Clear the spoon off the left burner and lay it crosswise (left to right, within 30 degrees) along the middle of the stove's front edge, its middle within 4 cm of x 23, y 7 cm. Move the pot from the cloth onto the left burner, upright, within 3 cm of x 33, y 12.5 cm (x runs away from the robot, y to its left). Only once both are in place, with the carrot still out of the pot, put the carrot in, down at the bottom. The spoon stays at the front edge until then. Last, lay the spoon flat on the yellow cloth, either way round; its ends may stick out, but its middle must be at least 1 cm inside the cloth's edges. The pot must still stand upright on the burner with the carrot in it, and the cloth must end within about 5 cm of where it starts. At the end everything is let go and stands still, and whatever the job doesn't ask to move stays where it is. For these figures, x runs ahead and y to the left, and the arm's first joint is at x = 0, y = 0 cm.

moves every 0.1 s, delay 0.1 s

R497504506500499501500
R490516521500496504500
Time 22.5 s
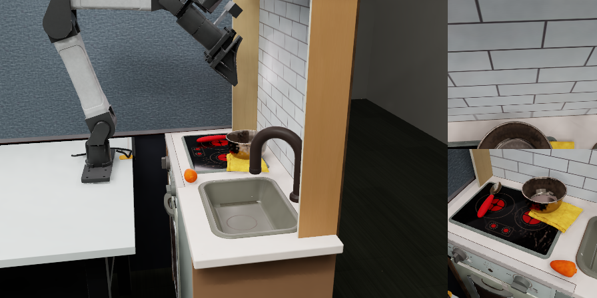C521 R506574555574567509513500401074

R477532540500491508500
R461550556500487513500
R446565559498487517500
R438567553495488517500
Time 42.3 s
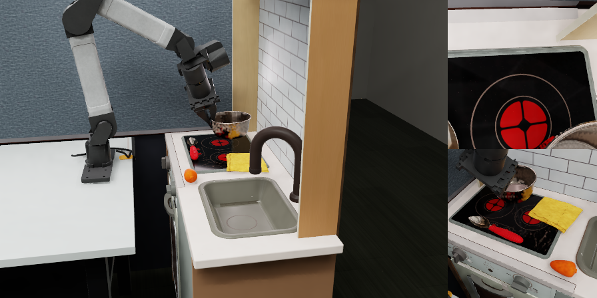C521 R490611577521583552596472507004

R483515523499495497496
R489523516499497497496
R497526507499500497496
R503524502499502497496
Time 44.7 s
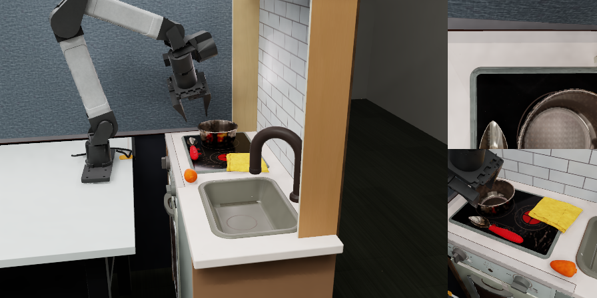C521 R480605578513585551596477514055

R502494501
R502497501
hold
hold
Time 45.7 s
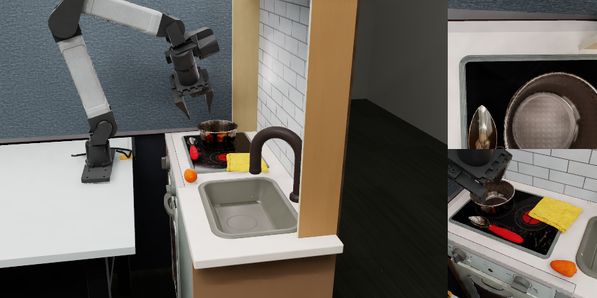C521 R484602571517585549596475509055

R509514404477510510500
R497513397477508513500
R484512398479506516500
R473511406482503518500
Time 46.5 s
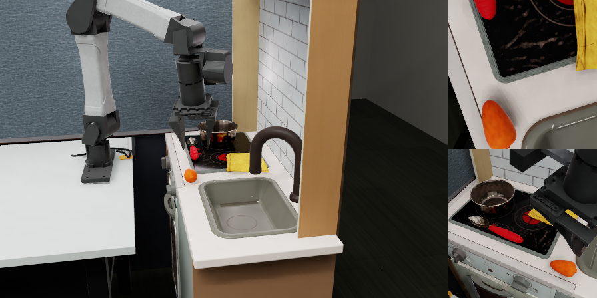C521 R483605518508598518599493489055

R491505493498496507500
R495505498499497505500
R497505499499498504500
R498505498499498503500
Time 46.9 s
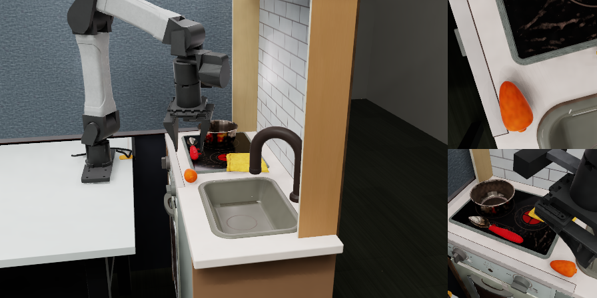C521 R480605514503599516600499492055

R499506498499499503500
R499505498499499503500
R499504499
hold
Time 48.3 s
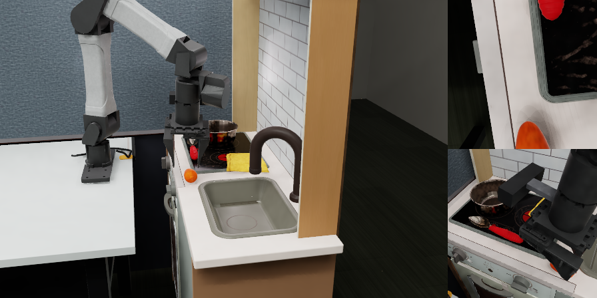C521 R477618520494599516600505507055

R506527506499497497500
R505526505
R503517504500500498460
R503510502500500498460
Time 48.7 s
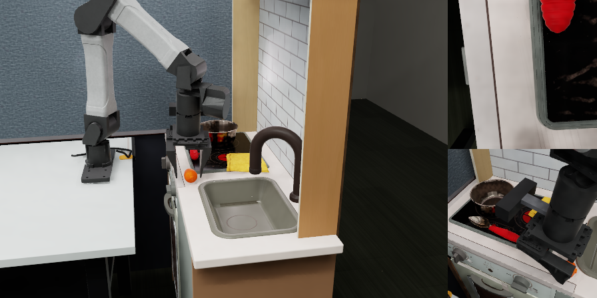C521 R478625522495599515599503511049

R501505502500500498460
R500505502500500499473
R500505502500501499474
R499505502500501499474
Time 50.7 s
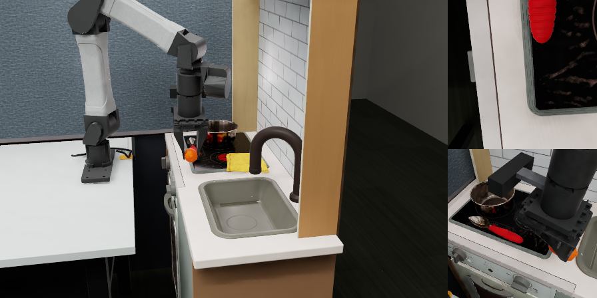C521 R479614524497599515599502511027

hold
R504496511503500500490
R507491523506500501490
R509487536509500501490
R509487542511501503490
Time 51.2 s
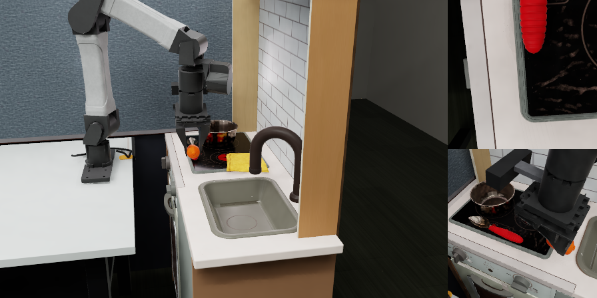C521 R482611527498599517599500512027

R505489544513502504490
R501495531510502505490
R500499532510502506490
R501500536509502507490
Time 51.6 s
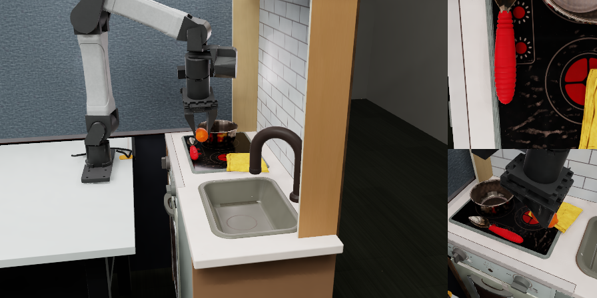C521 R485606539500596527599497513027

R505499543510501506490
R504499533508502505490
R505502532507503505490
R505504535505503505490
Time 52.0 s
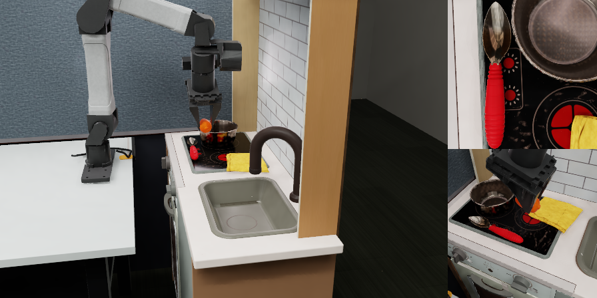C521 R487604550497594534599498514027

R508505542505502505490
R507505534504502504490
R510506532504503503490
R511507534504503502490
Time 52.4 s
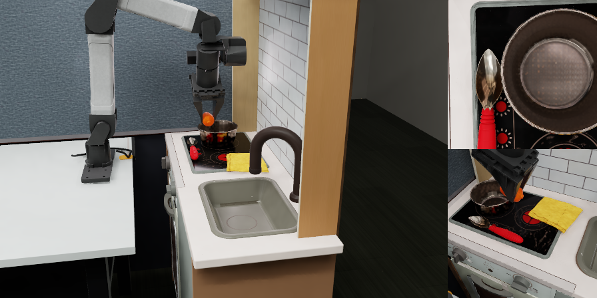C521 R488603562494592538599500515027

R513508540504503502490
R511508533503502502490
R512510532503503502490
R513513533503503502490
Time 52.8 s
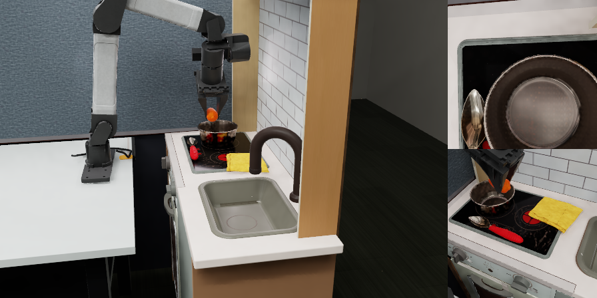C521 R491603573494591541599500514027

R514516537503502502490
R511528532503501501490
R509540522502502501490
R506535509501503501490
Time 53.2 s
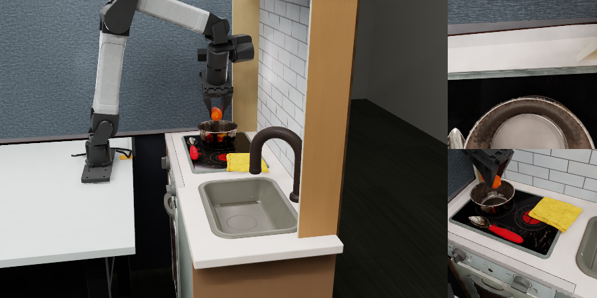C521 R494606583493590544599501514027

R502543503499502503490
R501546501
R501546500
R499543500
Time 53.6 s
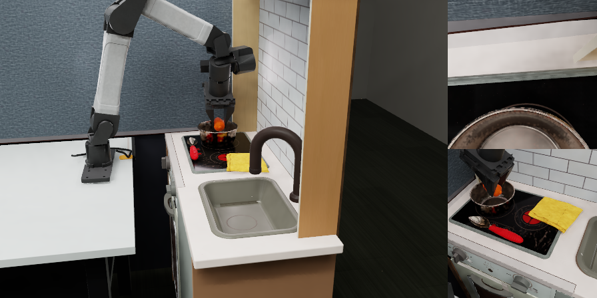C521 R495616585494589545599501511027

R500530500500500501514
R500520500500500500512
R499515500500500501512
R497513499
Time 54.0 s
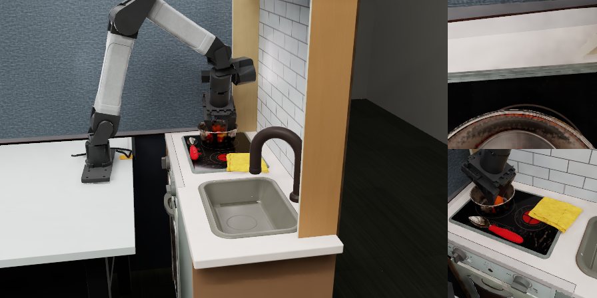C521 R496622585495589545599500511039

R495513498
R494514498499500503500
R494502498499500503500
R496488498
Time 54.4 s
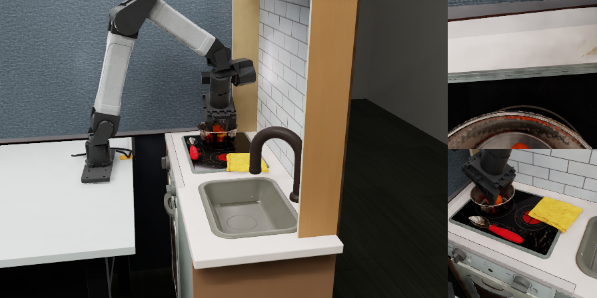C521 R496623585495589545599500511038

R497463497
R499443496
R498437490
R492440483
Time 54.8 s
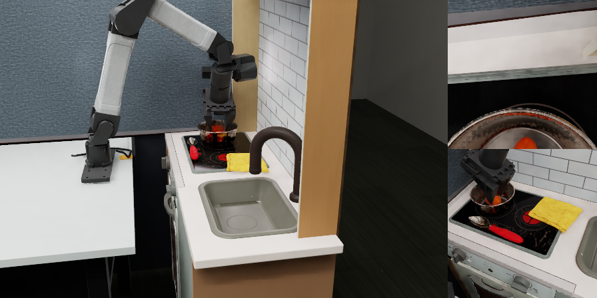C521 R495616585492589544599503511038

R488460482
R489478486
R493488492
R498490496
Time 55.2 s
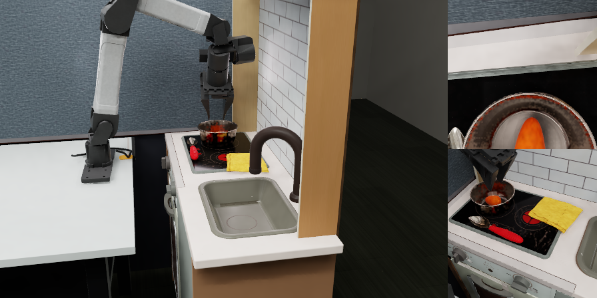C521 R494606582493589545599503510038

R501489498
R502489498
R503490498
R503492498
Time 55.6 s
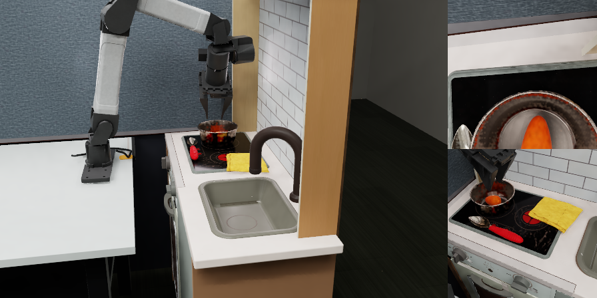C521 R492606581491589544599504511038

R502494499
R501496500
hold
hold
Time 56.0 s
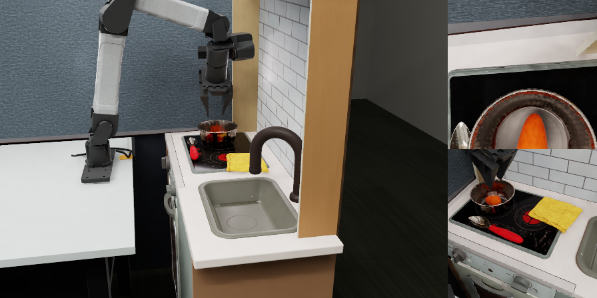C521 R493604581493589545599502512038

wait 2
R499500493
R494500476498499500500
R486500454497497500500
R474502436496496500500
R462506432496494502500
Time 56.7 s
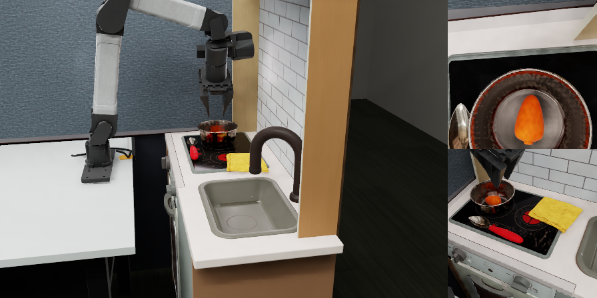C521 R493602573496589545599499511038

R458508442496492503500
R466509462497491504500
R478509481497491504500
R487509493498493503500
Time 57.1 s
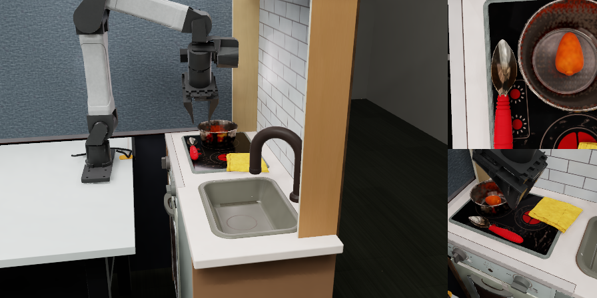C521 R484601556496590544599499512038

R491509497498496503500
R492509498498497503500
R493508498498498503500
R493508498498499503500
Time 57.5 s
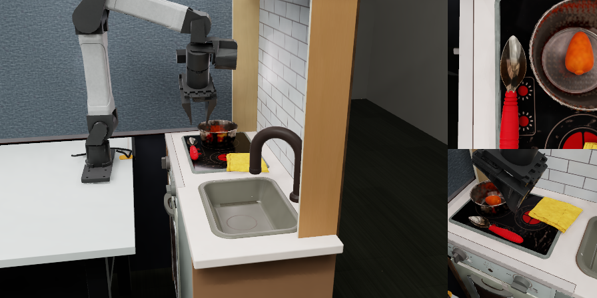C521 R483601555494590544599499516038

R494507498498499503500
R496505498
R499502499
hold
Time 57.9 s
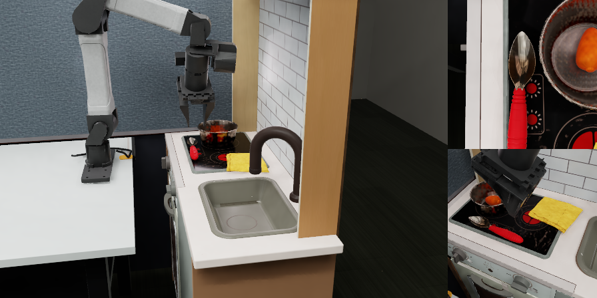C521 R481603554492590542598501517038

hold
hold
R498511506
R497521511500502501500
R495532518
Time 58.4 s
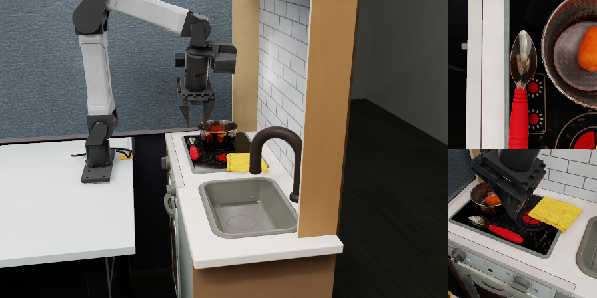C521 R481603554491591542598501518038

R499535521500504499500
R504533521500505496500
R508532519501506495500
R511531517501505494500
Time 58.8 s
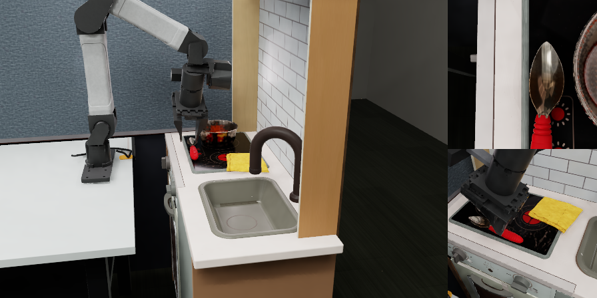C521 R475616560486590540598507518038

R512527512501505495500
R512523509501504496500
R512515506501503497491
R506510504501502499491
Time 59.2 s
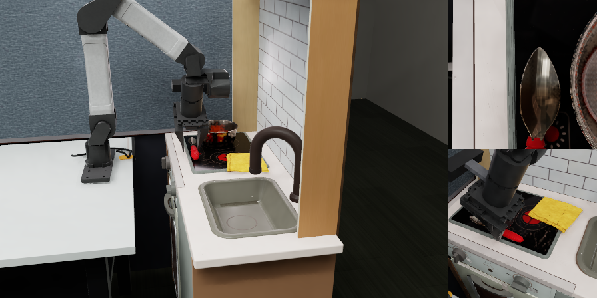C521 R477623563491591541599503516038

R505504503
R504502503
R503502503
R502502502
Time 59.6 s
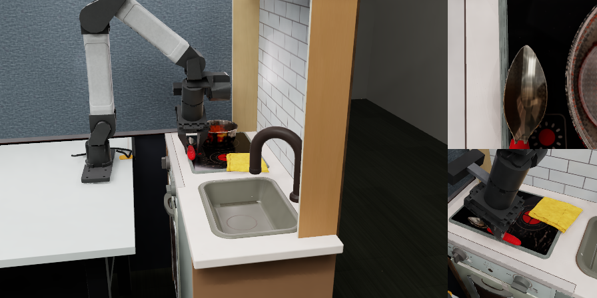C521 R478625563492591541599502515029

R501502502
R500502502
R500501502501501500471
R500501502501501500471
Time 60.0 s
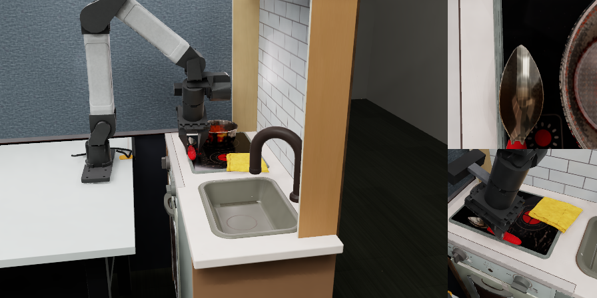C521 R478626564493591541599502514029

R500500501501500500482
R500500501501500500483
R500500501501500500483
R500493498
R499487494
R499474488
R498462483
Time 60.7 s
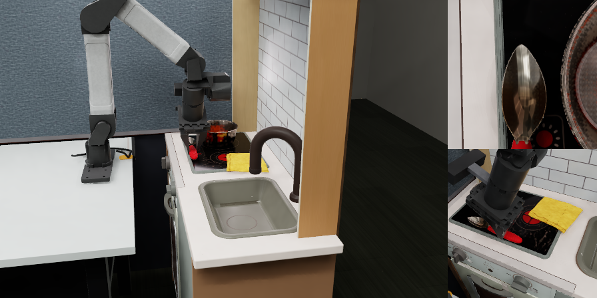C521 R477625563491591541599503514018

R501455481
R501455482500498497490
R496468488
R494480492
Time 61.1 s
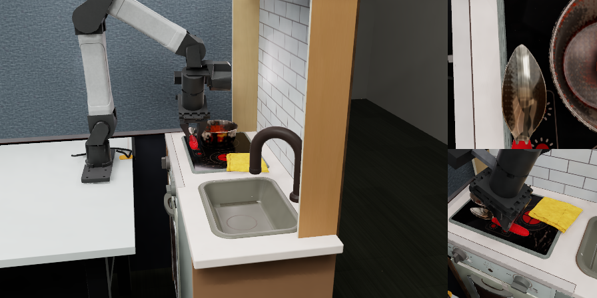C521 R478616559493590542599502513018

R494488495
R498489496
R501489496
R502489496
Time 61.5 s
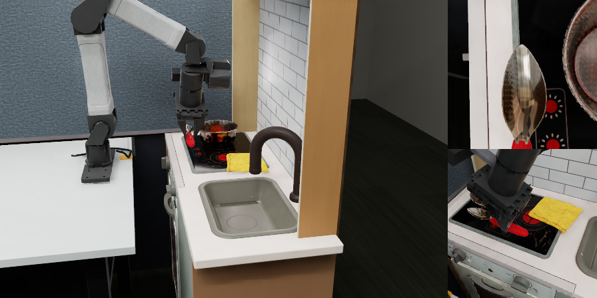C521 R476614558490590542599504514018

R504490497500500497490
R503492498
R502496499
hold
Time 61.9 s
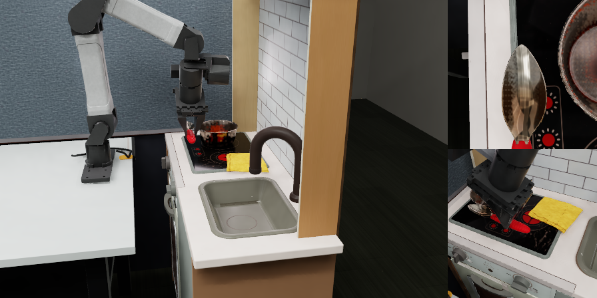C521 R477612557492590542599502515018

hold
hold
hold
R509501493499505500490
R517501487499510500490
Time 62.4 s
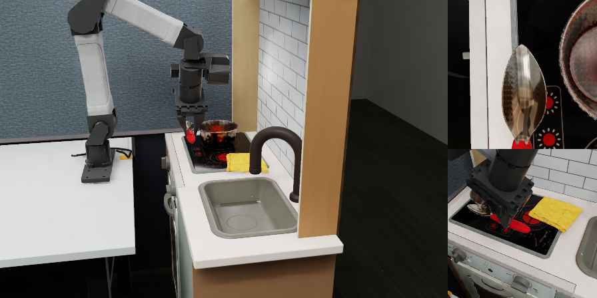C521 R477612557492590542599502514018

R528501479499517500490
R534505475499521501490
R528506480500518501490
R530508482500520501490
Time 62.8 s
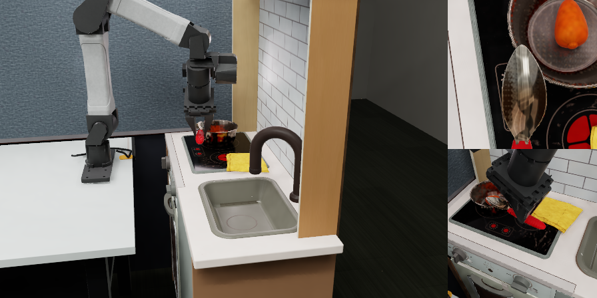C521 R485610551500590543600500499018

R533508484500522502490
R540511487500526502490
R543514490500529501490
R541517496500530501490
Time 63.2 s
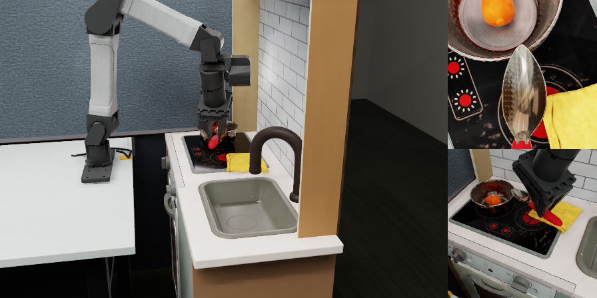C521 R494611546507590542598501481018

R540518500500531502490
R535525502499527502490
R530531503499523501490
R519534504499515501490
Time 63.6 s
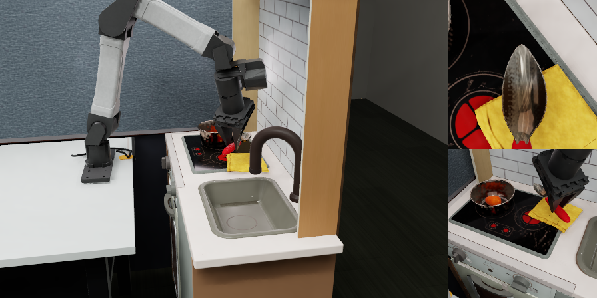C521 R506616545519591538588501453018

R510534504500509501490
R502528503500505502521
R497522503500503503521
R497516503499502503520
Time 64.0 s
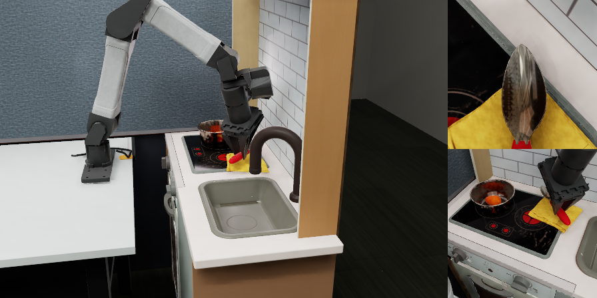C521 R511621545523590536584500445028

R496515503499501503500
R494515503499501504500
R493515504500501504500
R492503503500501504500
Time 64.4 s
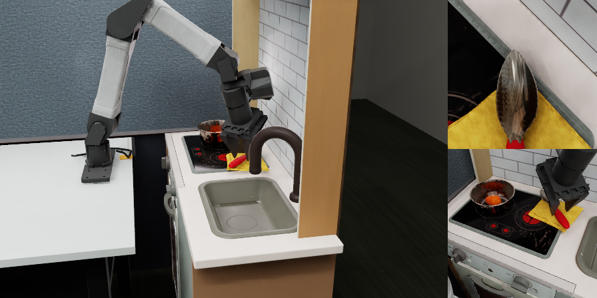C521 R511622545524590535583499444038

R493488501
R491465495
R488446490
R484433482500499498509
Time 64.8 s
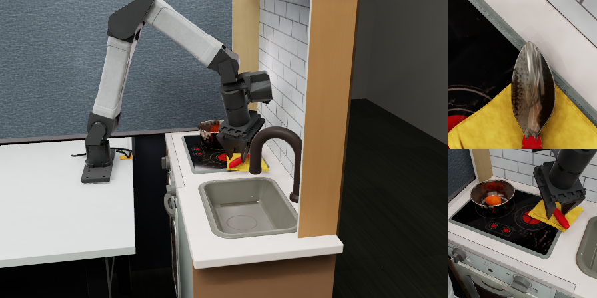C521 R508622545519591536583504444038

R478429476500499496509
R474440477500499498509
R472454483
R479471493501497502500
